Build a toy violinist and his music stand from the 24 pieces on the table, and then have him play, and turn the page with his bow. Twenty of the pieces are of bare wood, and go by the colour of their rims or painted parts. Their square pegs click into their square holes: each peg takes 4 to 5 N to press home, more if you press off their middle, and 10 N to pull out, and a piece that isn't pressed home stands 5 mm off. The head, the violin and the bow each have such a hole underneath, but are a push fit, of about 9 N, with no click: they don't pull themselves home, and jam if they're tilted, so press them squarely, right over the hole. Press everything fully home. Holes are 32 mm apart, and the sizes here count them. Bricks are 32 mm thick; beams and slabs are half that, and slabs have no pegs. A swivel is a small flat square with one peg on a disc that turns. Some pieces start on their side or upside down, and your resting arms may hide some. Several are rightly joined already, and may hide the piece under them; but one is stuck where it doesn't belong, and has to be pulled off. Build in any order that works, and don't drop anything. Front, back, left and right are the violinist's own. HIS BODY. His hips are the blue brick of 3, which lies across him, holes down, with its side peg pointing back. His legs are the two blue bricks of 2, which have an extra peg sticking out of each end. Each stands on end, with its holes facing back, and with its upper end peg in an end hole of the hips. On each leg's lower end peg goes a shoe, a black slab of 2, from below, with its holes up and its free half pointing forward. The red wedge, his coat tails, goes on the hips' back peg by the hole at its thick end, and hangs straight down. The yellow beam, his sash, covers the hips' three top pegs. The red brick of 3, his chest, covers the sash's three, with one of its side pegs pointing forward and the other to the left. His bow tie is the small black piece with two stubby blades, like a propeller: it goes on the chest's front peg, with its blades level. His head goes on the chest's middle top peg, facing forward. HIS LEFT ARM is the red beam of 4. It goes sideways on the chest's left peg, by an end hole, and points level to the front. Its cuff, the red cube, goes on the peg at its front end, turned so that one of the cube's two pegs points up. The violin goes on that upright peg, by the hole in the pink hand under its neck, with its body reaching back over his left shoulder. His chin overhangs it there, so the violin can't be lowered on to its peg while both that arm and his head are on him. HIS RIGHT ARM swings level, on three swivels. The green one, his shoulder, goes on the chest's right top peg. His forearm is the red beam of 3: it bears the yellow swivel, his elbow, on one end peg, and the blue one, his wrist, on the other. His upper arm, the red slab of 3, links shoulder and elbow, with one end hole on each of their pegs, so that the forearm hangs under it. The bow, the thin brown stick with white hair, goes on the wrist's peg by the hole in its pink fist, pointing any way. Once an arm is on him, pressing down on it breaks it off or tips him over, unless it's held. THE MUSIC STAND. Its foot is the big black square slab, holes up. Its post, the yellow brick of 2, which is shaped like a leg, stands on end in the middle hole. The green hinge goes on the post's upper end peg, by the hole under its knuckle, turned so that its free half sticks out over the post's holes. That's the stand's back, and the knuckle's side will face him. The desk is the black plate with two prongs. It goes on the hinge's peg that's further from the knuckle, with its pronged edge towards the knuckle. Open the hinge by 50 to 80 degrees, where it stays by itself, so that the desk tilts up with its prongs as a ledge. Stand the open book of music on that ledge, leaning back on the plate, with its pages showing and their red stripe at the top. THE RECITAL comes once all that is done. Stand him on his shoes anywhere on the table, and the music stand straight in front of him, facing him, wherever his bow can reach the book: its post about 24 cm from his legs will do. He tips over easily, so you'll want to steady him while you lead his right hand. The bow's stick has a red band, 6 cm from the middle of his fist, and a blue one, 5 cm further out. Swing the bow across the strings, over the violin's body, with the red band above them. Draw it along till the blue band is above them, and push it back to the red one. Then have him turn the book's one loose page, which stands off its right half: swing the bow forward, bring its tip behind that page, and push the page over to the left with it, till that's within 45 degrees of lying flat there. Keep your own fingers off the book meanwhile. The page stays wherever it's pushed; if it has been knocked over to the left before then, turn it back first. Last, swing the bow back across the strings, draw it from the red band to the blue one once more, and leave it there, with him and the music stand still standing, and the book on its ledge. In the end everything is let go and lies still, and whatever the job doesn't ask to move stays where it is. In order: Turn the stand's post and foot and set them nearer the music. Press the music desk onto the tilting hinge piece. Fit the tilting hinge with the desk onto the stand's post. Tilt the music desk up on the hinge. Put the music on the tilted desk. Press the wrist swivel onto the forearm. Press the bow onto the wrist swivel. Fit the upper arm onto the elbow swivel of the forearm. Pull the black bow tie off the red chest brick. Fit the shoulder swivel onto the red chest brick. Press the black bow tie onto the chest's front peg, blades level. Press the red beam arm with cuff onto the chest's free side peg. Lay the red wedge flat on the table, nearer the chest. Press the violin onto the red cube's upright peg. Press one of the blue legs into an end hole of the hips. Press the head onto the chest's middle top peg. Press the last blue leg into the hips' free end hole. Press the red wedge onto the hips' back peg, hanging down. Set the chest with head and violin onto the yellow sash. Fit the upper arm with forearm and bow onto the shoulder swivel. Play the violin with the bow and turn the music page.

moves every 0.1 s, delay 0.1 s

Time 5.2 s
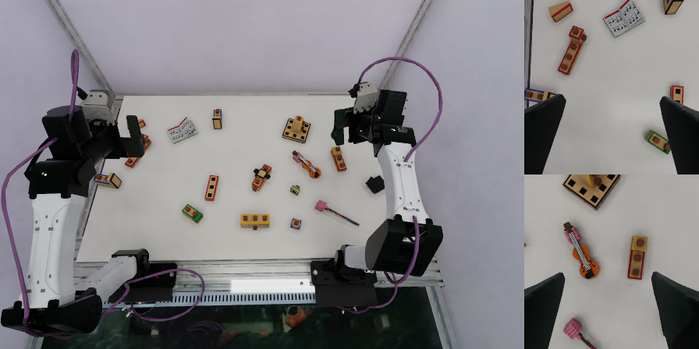C561 R566673389471562573594505533070 L414653365504550587600501495087

R488510539503476502500
R487511538503475502500
R487510532502478502500
R484516531501477503500
R480520527500475503500
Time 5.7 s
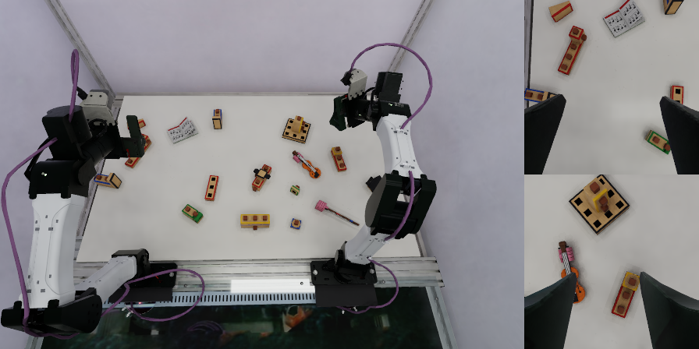C561 R564677405454560566584504554058 L414653365504550587600501495087

R480516523500478503500
R477521523500476504500
R474525521500475504500
R476520517500478504500
R471526516500477505500
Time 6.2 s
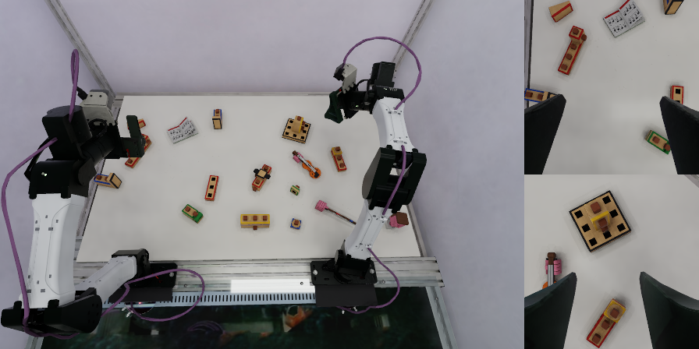C561 R561683418440558555569503572058 L414653365504550587600501495087

R467530513500475505500
R468524512501477505500
R467530509501478505500
R467533503500479505500
R467530502500480505500
